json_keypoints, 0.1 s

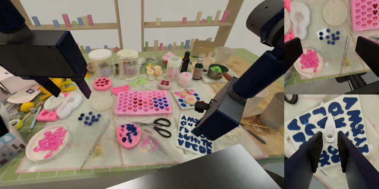R 276 -250 31, 17 11 -98, 56 -83 0, 23. L 426 108 154, 24 -9 -97, -35 -94 0, 86. Base. Head -16 42. Camera 112 -15 385, 72 -20 -67, -28 -96 -1
{"right": {"points": [255.1, -262.8, 148.8, 263.6, -232.0, 31.2, 287.5, -267.1, 31.4]}, "left": {"points": [397.1, 118.3, 270.2, 407.9, 57.9, 154.2, 444.9, 157.2, 154.4]}, "base": [0.0, 0.0, 0.000], "head": [-0.278, 0.732]}

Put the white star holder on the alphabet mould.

{"right": {"points": [255.2, -262.9, 148.5, 261.5, -228.8, 30.8, 289.9, -270.4, 31.1]}, "left": {"points": [397.1, 118.2, 270.2, 408.0, 57.8, 154.2, 444.9, 157.2, 154.4]}}
